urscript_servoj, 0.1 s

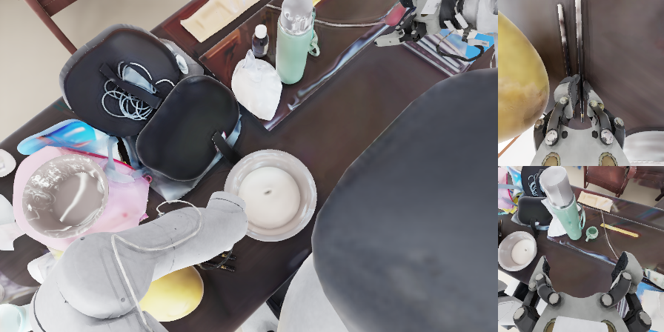R joints -103 -51 146 -122 -11 -29 80, 352 -442 321, 75 31 -59, 38 -93 -2, 121. L joints -13 -87 56 -100 -135 39 44, 300 175 21, 10 39 -91, 50 -81 -29, 6. Camera 196 79 945, 17 -16 -97, -68 -74 0
servoj([-1.8026, -0.8877, 2.5447, -2.1226, -0.1958, -0.4989, 1.4021]) # right
rq_move(0) # right
servoj([-0.2182, -1.5229, 0.9812, -1.7427, -2.3579, 0.6809, 0.7672]) # left
rq_move(243) # left

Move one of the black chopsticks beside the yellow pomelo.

servoj([-0.2250, -1.5518, 1.0063, -1.7372, -2.3644, 0.6564, 0.7421]) # left
rq_move(255) # left
